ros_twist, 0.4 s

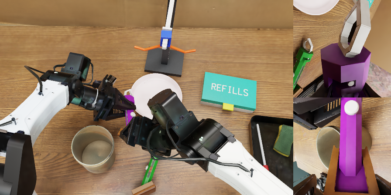R 218 24 209, 19 64 -75, -10 -75 -66, 63. L 320 39 161, -6 -87 -49, 35 -47 81, 25. Camera -2 -2 867, 46 -1 -89, 1 -100 1

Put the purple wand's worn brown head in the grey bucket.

right_twist: {linear: {x: -0.001, y: 0.002, z: 0.000}, angular: {x: 0.00, y: 0.00, z: 0.00}}
right_gripper: {position: 0.059}
left_twist: {linear: {x: -0.001, y: 0.000, z: 0.002}, angular: {x: -0.01, y: 0.00, z: 0.00}}
left_gripper: {position: 0.000}
